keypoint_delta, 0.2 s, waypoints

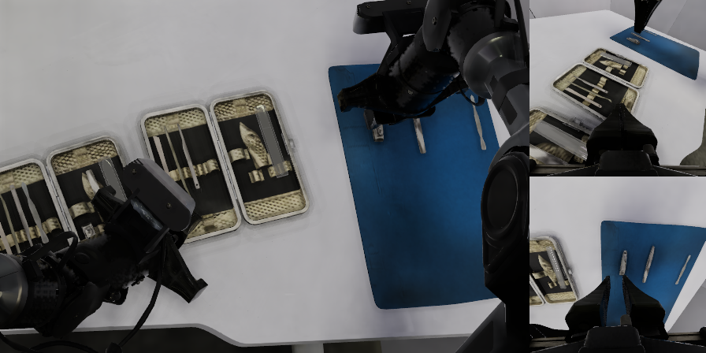R 318 795 379, 1 100 2, 97 -1 24, 20. L 106 834 248, 61 61 50, 69 -11 -71, 0. Camera 851, 21 92 34, 97 -22 0

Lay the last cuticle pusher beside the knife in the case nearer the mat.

R543497509503499502494500498 L498504499497505498497505498
